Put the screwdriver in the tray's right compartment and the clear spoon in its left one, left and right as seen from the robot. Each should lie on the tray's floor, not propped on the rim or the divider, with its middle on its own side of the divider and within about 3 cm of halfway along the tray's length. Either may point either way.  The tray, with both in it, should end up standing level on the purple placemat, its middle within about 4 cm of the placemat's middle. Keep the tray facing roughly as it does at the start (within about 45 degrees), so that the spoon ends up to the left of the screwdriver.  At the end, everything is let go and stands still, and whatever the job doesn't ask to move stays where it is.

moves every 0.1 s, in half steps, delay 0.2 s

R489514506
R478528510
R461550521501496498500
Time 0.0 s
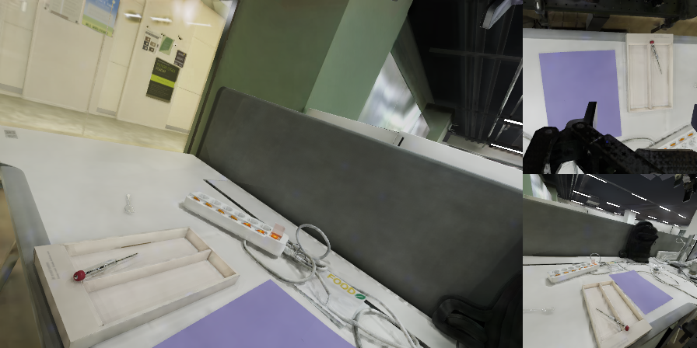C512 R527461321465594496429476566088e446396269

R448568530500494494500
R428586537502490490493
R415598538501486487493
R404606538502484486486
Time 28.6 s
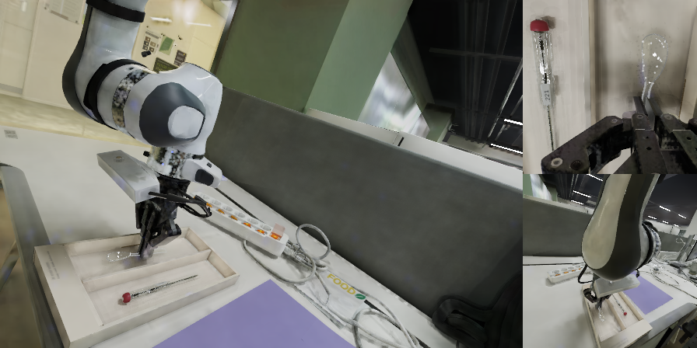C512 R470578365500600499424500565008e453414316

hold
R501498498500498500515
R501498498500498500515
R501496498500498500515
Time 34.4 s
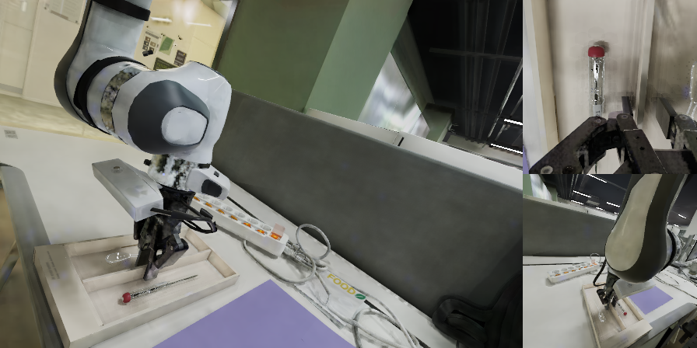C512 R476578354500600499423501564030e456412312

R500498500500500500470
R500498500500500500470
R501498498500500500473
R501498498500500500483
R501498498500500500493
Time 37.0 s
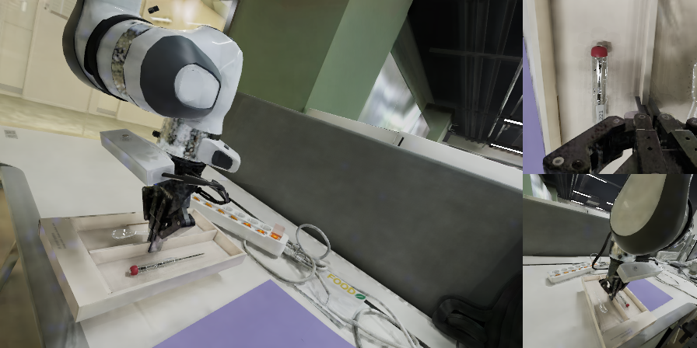C512 R476566354500600500423500564005e451404301

hold
hold
hold
hold
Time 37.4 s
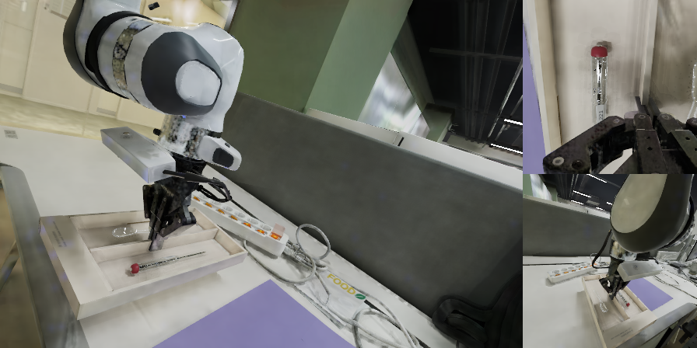C512 R476565354500600500423500564005e450404300

hold
R521500491
R543500485
R569500475
R587498467500498500496
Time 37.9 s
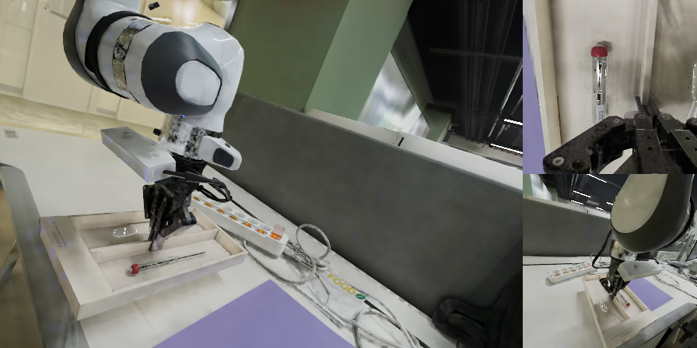C512 R477565354500600499423501564005e451404300

R594498466
R598498467501496503496
R597498471
R598498473
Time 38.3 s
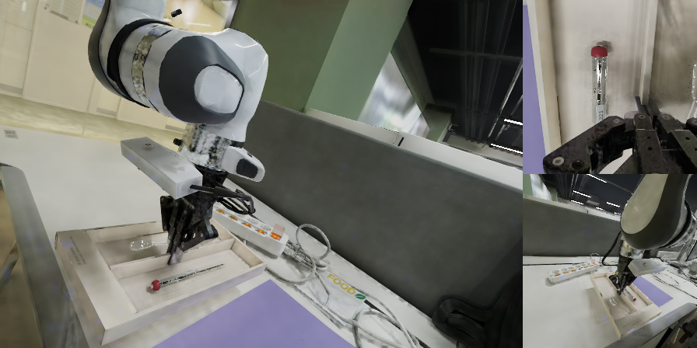C512 R488565348501600499423501564005e454404298

R569500485
R571504486501496503496
R574506483
R587508478
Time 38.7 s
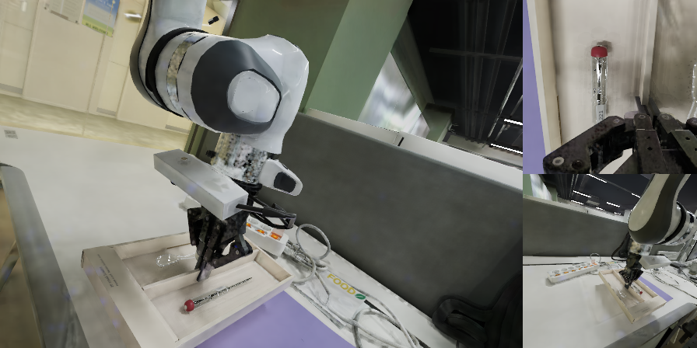C512 R500563343500600500422501563005e458404296

R600510472499498502496
R606512470
R605514472499496502496
R604516474
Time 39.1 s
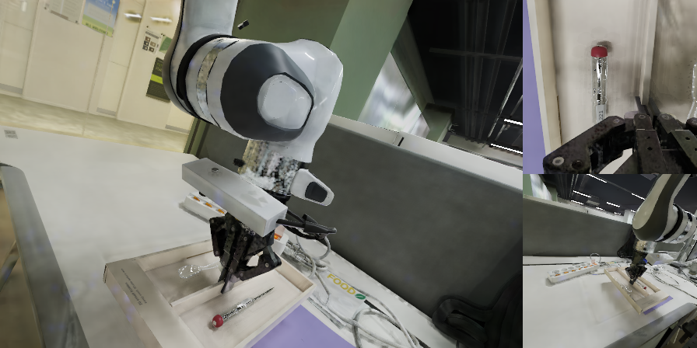C512 R511562339501600500421501562005e461404294

R604518474
R604518474
R578518485
R563540489
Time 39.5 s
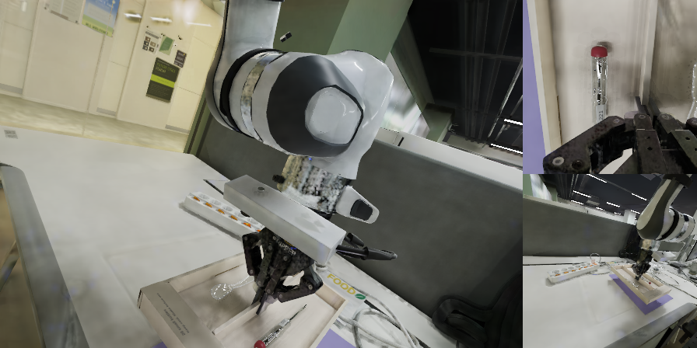C512 R525561333501600499421501561005e466406293

R549556497
R542568498
R541568500
R538558503
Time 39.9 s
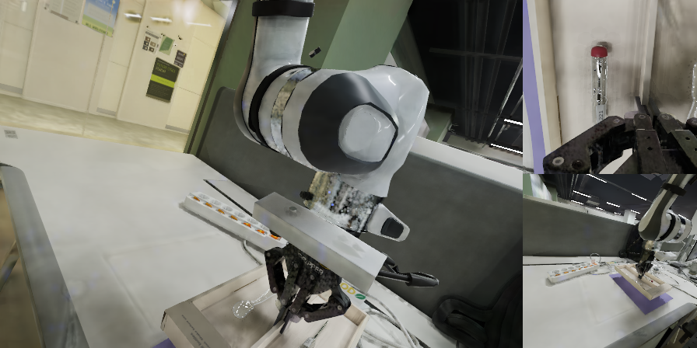C512 R533563330500600498420501561005e471408294

R531554509
R523548512
R518546514
R515544515
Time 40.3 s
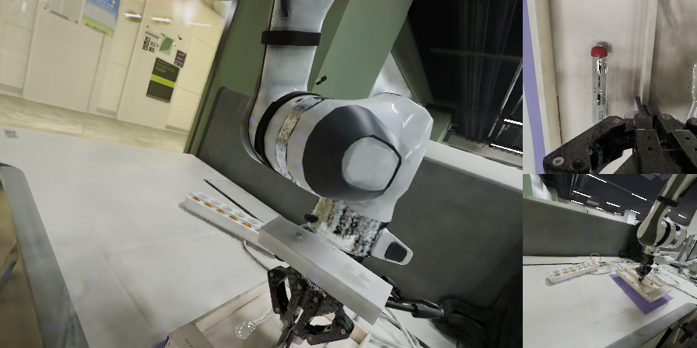C512 R536569328499600497420501560005e476412297

R514542514505498498496
R514542514505498498496
R514542512
R512536512
